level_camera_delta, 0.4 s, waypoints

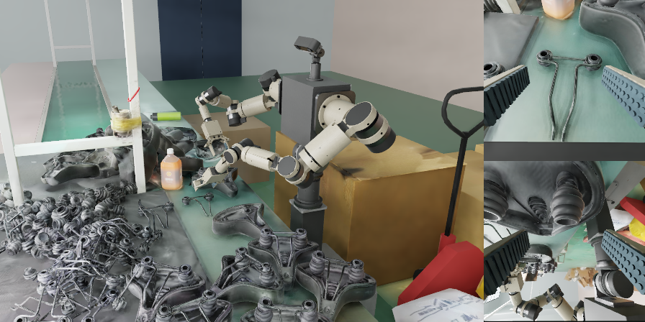R -100 729 2100, 38 74 -55, 83 0 56, 76. L -166 778 1787, -39 69 61, 86 3 51, 76. Camera 884, 0 34 94, 100 0 0

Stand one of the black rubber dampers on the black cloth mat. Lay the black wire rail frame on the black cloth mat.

R513563487500500500500 L495574511500500500500
